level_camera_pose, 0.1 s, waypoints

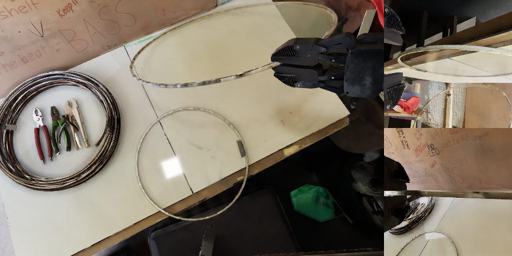R 159 417 232, -77 54 35, 26 76 -59, 7. L 46 736 -101, 25 26 93, 2 -96 27, 43. Camera 764, -1 97 25, 100 1 0
R540604308423554535526576441007 L512684225525526593502404527043

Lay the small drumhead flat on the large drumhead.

R540604308423554535526576441000 L512689230524527593494404529044
